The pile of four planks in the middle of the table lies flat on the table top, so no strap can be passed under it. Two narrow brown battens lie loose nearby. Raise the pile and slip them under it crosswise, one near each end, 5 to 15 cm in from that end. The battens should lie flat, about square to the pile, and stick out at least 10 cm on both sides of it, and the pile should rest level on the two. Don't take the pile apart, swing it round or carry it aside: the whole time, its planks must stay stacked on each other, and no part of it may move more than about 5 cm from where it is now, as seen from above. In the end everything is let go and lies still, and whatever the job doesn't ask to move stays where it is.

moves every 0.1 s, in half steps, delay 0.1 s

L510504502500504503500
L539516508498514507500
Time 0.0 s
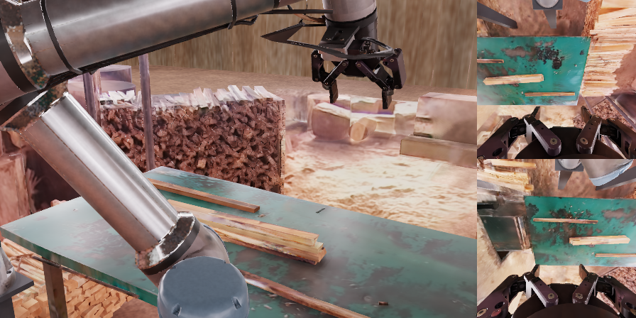C517 R551541450526588540417499556088 L399539553529587539419501558088

L584534515498530515500
L639558522496548522500
L694588523496568531500
L741624518494586538500
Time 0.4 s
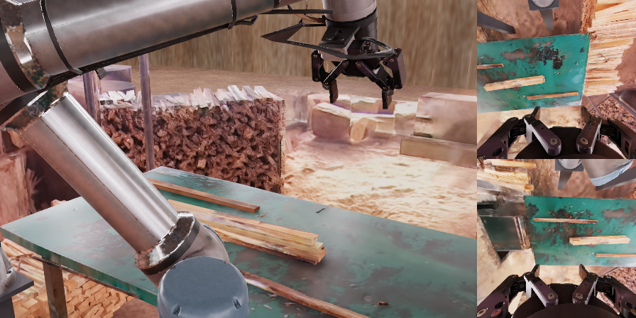C517 R551541450526588540417499556088 L407543555528589535425497566088

L699606511496572531500
L724634496494582535500
L743666476493592536500
L697640475494574529500
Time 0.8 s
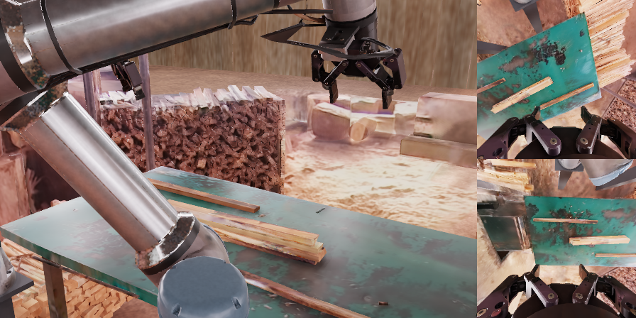C517 R551541450526588540417499556088 L434557556524594525452489587088

L717676456493586534500
L658634462495564524500
L680672442493576528500
L691706421492586529500
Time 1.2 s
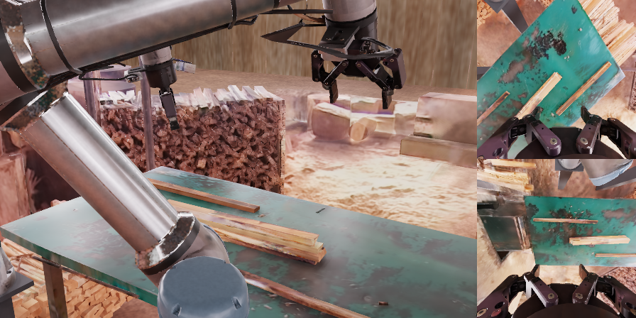C517 R551541450526588540417499556088 L458576552518597515485488598088

L653670431492570524500
L654696414490578525500
L642706403490578525500
L607664422492560518500
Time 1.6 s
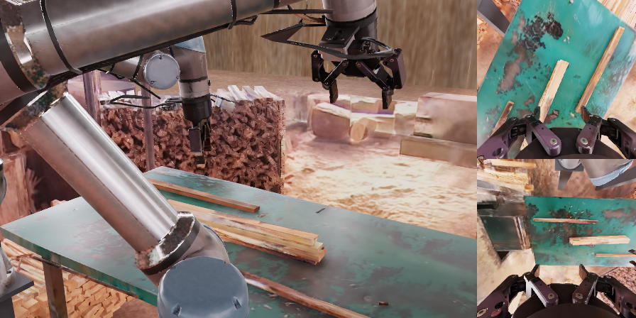C517 R551541450526588540417499556088 L478598544510599507518491598088

L597664417492560518500
L580648424492552515500
L561620436494542514500
L542586454495530510500
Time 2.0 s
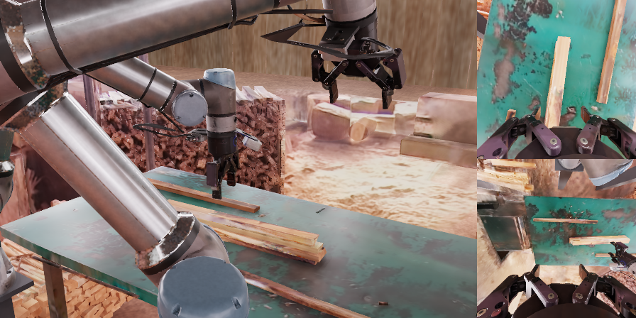C517 R551541450526588540417499556088 L490619534503600502543497590088

L525552471497518506500
L515526484499510501500
L509512492
L506504497
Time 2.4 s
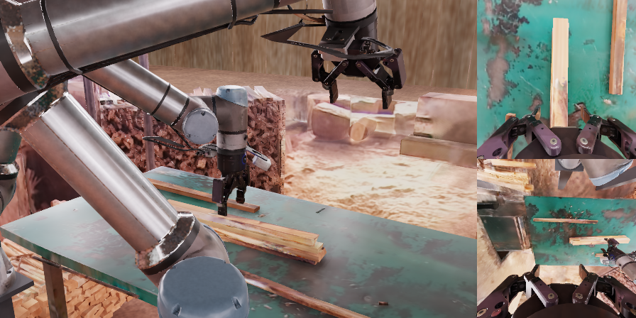C517 R551541450526588540417499556088 L494627530500600500551500586088

L504502499
hold
hold
R500502500
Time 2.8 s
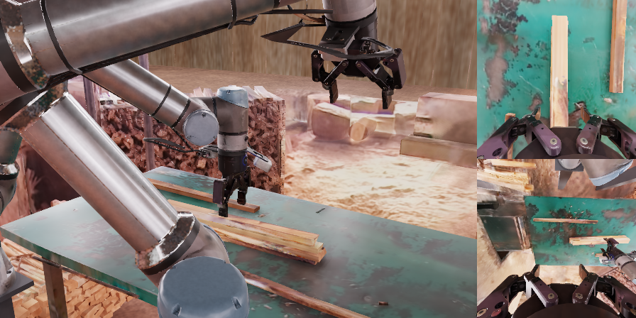C517 R551541450526588540417499556088 L495627530500600500552500585088

R504510502500504503500
R510522502501510507500
R515538502501518513500
R521556505501526518500
R525572507502534523500
R528588507500540527500
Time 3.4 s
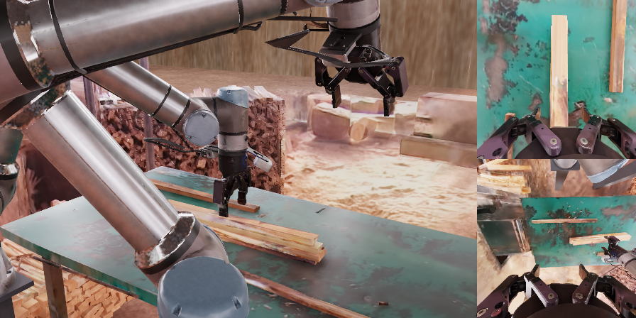C517 R552544450524589538421496561088 L495627530500600500552500585088

R529604508500548530500
R528618510500554533500
R526630511498560534500
R521640511497564535500
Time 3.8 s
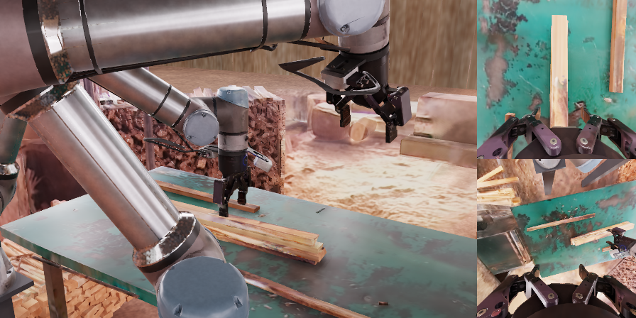C517 R556556451520592534435487575088 L495627530500600500552500585088

R515648511494568535500
R509654510493572536500
R502660509491574535500
R494662505490576534500
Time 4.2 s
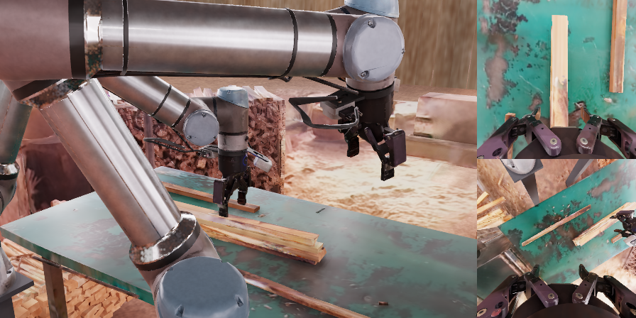C517 R558573452515595527461480590088 L495627530500600500552500585088

R487664504489576532500
R479662500486576529500
R470658497485576528500
R465652494485574525500
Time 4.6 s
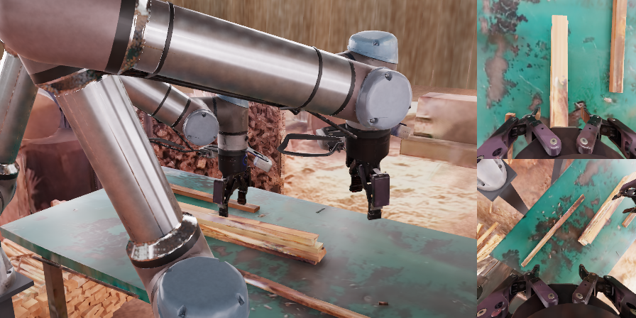C517 R557593453509598519494481598088 L495627530500600500552500585088

R459646491483572520500
R457636488484570518500
R455626487484564515500
R455614484484560512500
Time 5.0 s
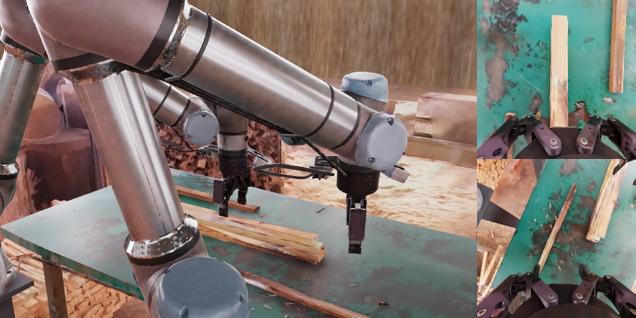C517 R553610452505599510525489596088 L495627530500600500552500585088

R457600485485554511500
R460588485487548509500
R465572486490540507500
R469558487491532505500
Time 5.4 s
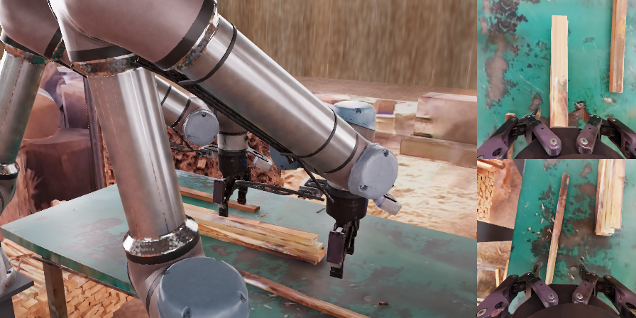C517 R548623450502600504547496588088 L495627530500600500552500585088

R478542490493522504500
R485526492496514501500
R490516495497508500500
R494508497
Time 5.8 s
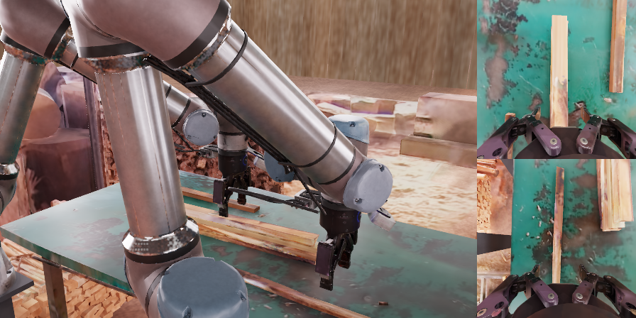C517 R545628449500600501556499583088 L495627530500600500552500585088

R497504500
hold
hold
hold
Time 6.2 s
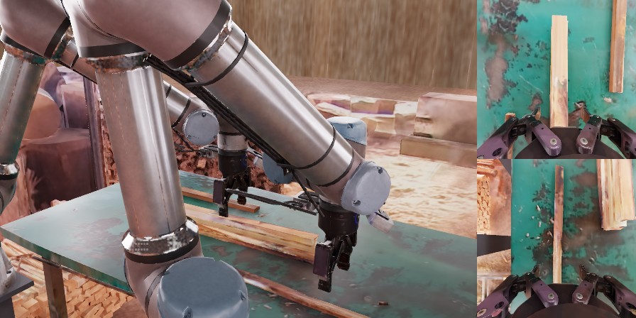C517 R545629449501600500557500582088 L495627530500600500552500585088

hold
hold
R500510497500500500468 L501512499
R500522497500500500468 L503524497
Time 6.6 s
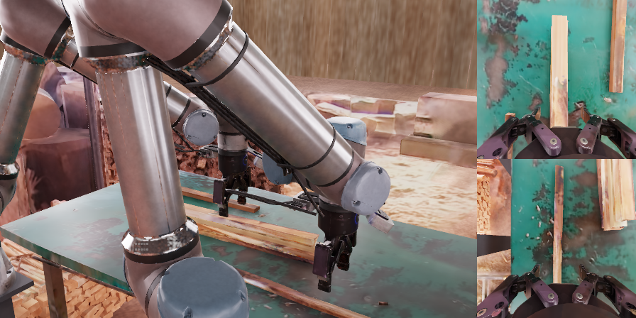C517 R545629449500600500558500582088 L495627530500600500552500585088

R499530496500500500468 L504536496
R499534496 L506544495
R500528494500502500475 L504536496
R500528497500502500489 L503534497
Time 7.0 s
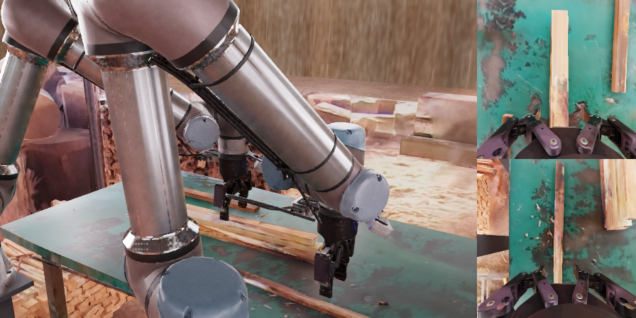C517 R544632449500600500558500582061 L495630529501600500552500585088

R500526497 L501534499
R501528499 L500534497
R501526499 L500534497
R501526499 L500532497
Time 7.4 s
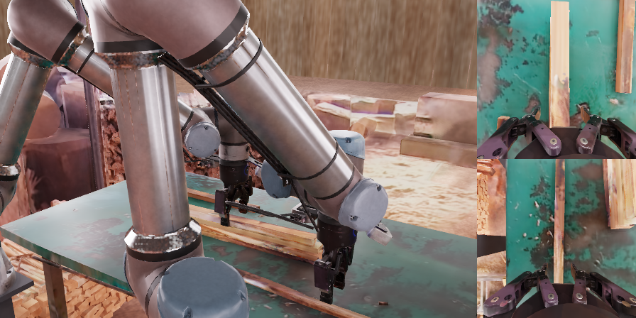C517 R544636448500600500558500581056 L496634529501600500552500585088

R501524499 L500530497
R501520499 L499524499
R501518499 L499522499
R501516499 L499520499
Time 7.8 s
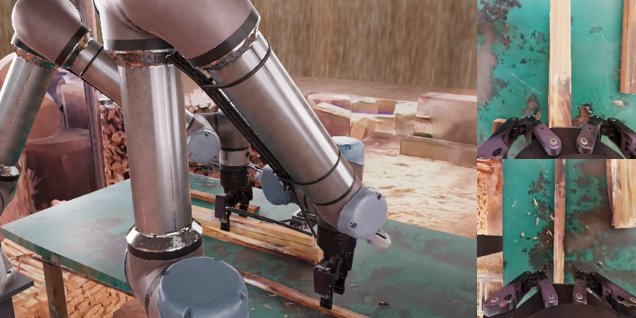C517 R544639448500600500558500581056 L496637529501600500552500585088

R501514499 L499520499
R501514499 L499520499
R501512499 L499518499
R501512499 L499516499
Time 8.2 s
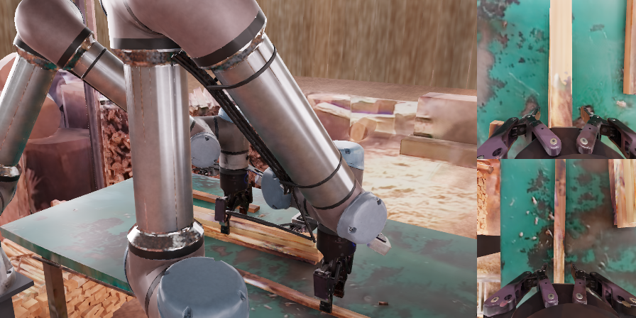C517 R544640448500600500558500581056 L496639529501600500552500585088

R501510499 L499516499
R500510500 L499514499
R500508500 L499514499
R500508500 L500512500
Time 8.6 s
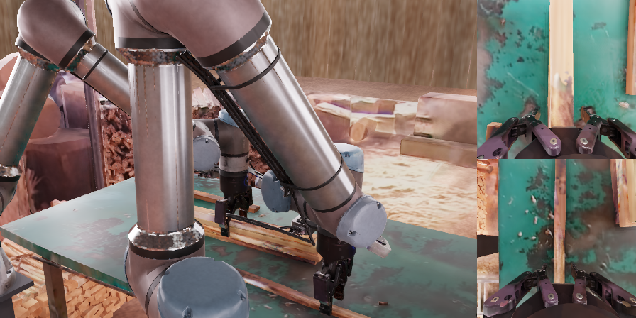C517 R544642448500600500558500581056 L496641529501600500552500585088

R500508500 L500512500
R500508500 L500512500
R501508499 L499512499
R501508499 L499512499
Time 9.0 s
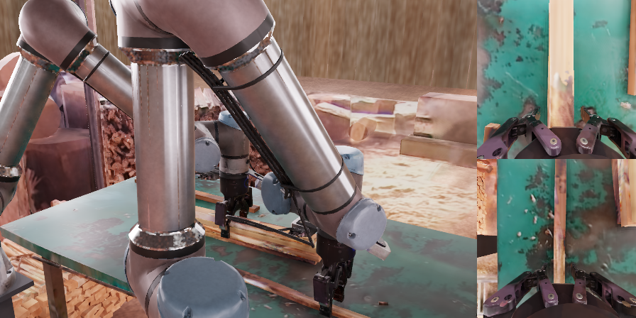C517 R544643448500600500558500581056 L496642529501600500552500585088

R501506499 L499510499
R500506500 L499510499
R500506500 L499510499
R500506500 L499510499
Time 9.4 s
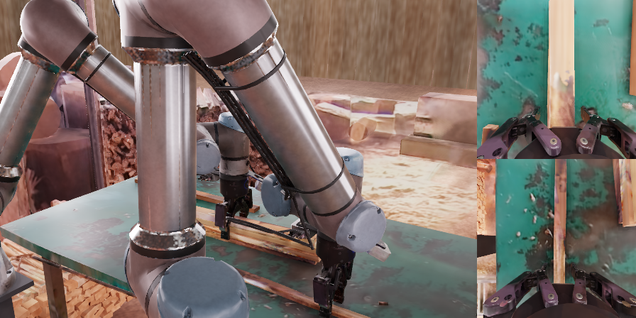C517 R544644448500600500558500581056 L496643529501600500552500585088

R500506500500500500460 L499510499500500503460
R501504499500500500460 L499508499500500503460
R501502499500500500460 L499506499501500501460
hold
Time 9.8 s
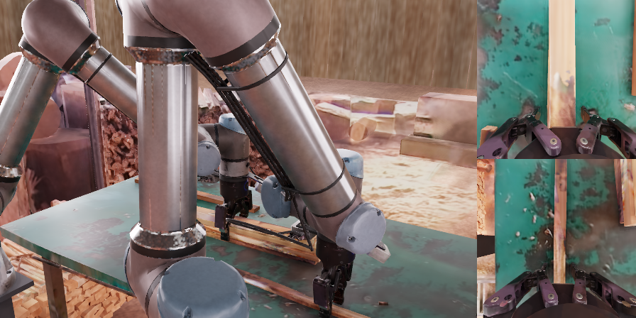C517 R544644448500600500558500581053 L496644529500600500552500585080

R503500500500500500460 L501502499500500500460
R501500501500500500466 L501502499500500500460
R500500500500500500474 L500500500500500500460
R500500500500500500474 L500500500500500500460
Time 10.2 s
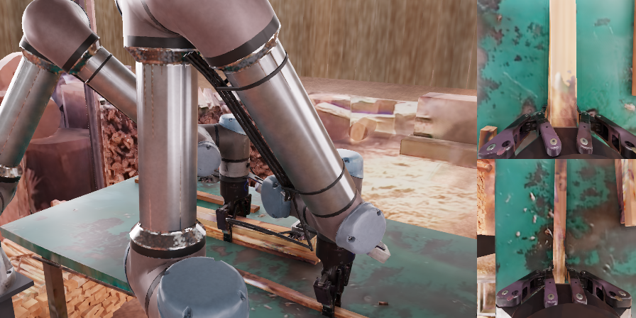C517 R544644448500600500558500581027 L496644529500600500552500585060

R500500500500500500474
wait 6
R500498500 L500494500
R500494500 L500488500
R500492500 L500482500
R500490500 L500478500
R501490501 L503476500
R504490502 L503478500
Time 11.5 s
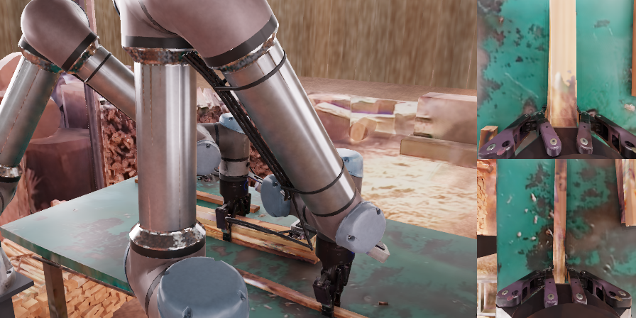C517 R544644448500600500558500581027 L495643529499600500552500585060

R504492502 L503480500
R504492502 L503480500
R504494502 L503480500
R504494502 L503480500
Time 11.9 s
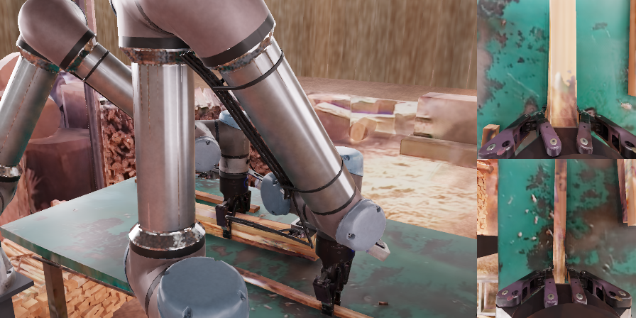C517 R544643448500600500558500581027 L495641529499600500552500585060

R504494502 L503482500
R504494502 L503482500
R503494503 L503484500
R501496501 L504484502
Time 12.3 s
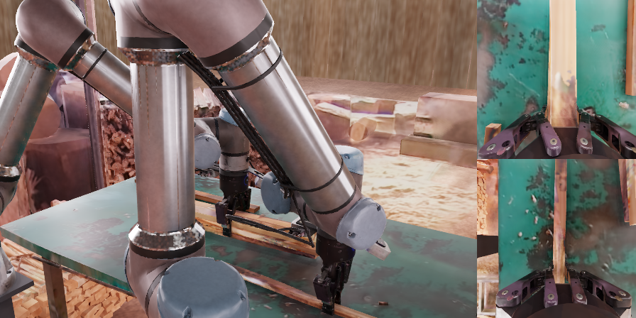C517 R544642448500600500558500581027 L495640529499600500552500585060

L504484502
R500498500 L504486502
L503486500
R500498500 L503486500
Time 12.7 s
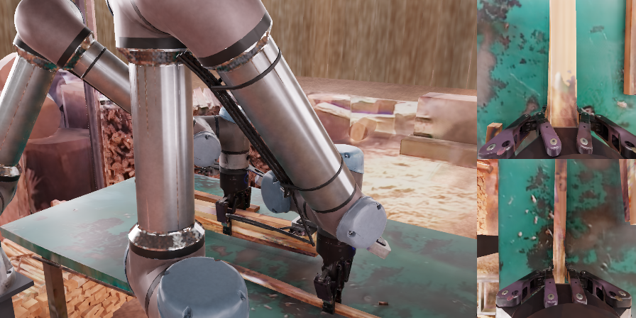C517 R544642448500600500558500581027 L495639529499600500552500585060

L503486500
R500498500 L503484500
R500496500 L503484500
L503486500
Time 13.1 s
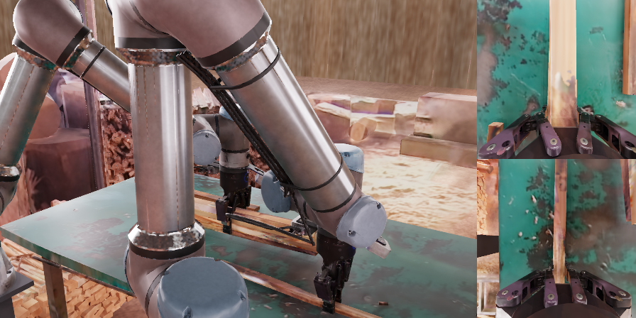C517 R544642448500600500558500581027 L495638529499600500552500585060

L503488500
L503490500
L503492500
L503494500
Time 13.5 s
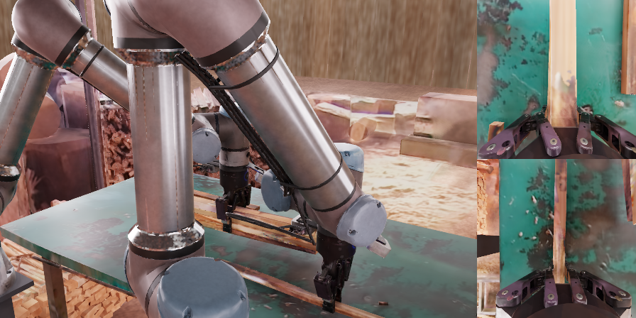C517 R544641448500600500558500581027 L495637529499600500552500585060

L503496500
hold
hold
hold
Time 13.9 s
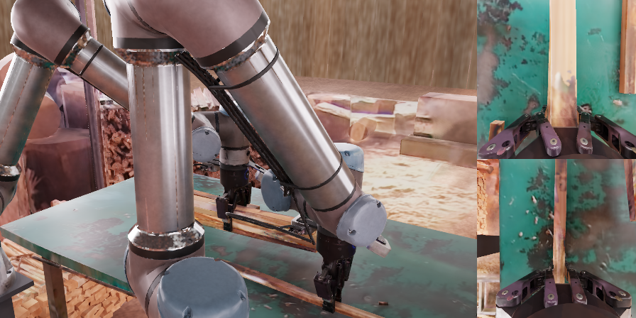C517 R544641448500600500558500581027 L496636529500600500552500585060

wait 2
R492502510500510500490
R485504519500522500490
R485504519500522500490
R479506524501528501490
R475504529501532501490
R479504524500528500490
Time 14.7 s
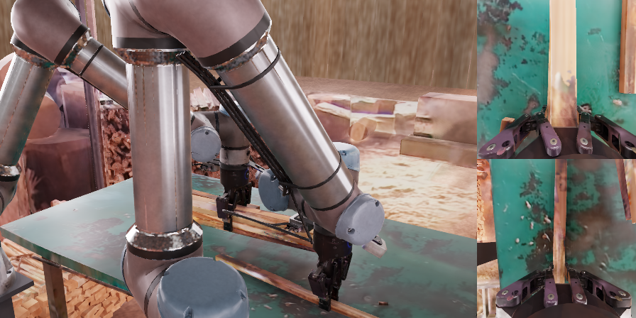C517 R543642450500600500565500576027 L496636529500600500552500585060

R476504527500532500490
R473504530500534500490
R478504526500528500490
R476504527500532500490
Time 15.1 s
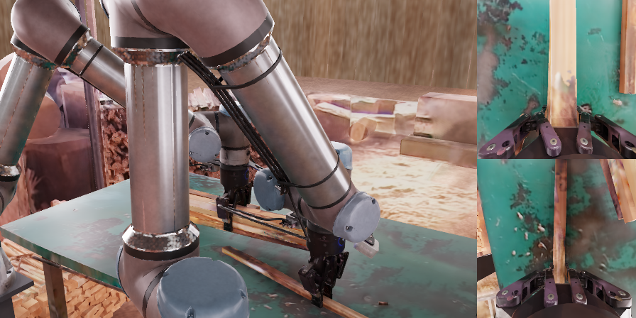C517 R540642453500600500575500566027 L496636529500600500552500585060

R475502529500534500490
R479502524500528500490
R476502527500532500490
R475502529500534500490
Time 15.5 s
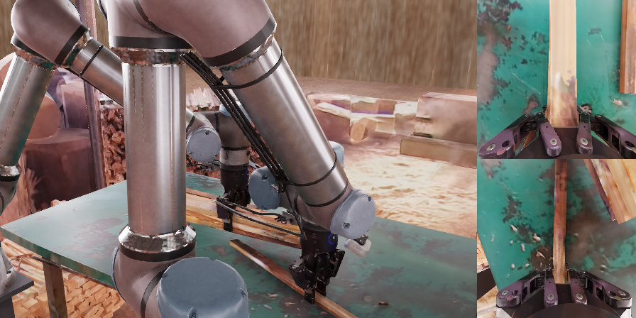C517 R537642457500600500583500556027 L496636529500600500552500585060

R478502523500528500490
R476502527500532500490
R475502529500534500490
R479502524499528501490
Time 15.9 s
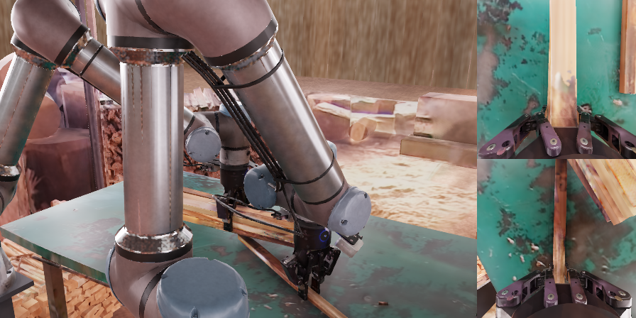C517 R534642460500600500589500545027 L496636529500600500552500585060

R476502527499532501490
R473502530499534501490
R476502524500530500490
R475502526500532500490
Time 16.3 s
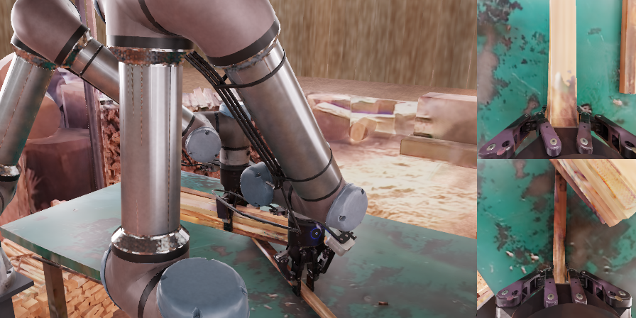C517 R532642463500600500595500532027 L496636529500600500552500585060

R473502527500534500490
R478500523500528500490
R475500526500532500490
R475500529500534500490
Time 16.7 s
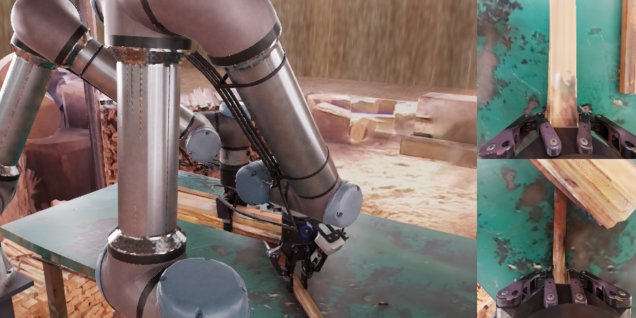C517 R529642466500600500598500519027 L496636529500600500552500585060

R478502523500528500490
R475502526500532500490
R473502530500534500490
R478502526500530500490
